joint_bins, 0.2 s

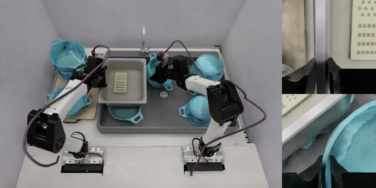R joints 19 102 58 13 -35 -2, 401 -57 132, 45 78 -43, 78 -58 -23, 11. L joints -17 79 61 -32 -9 -10, 341 221 170, 64 -2 -77, -1 -100 2, 17. Camera -190 30 975, 50 -2 -87, -1 -100 2

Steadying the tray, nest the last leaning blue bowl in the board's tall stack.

123 117 133 109 123 125 0 128 128 128 128 128 128 0
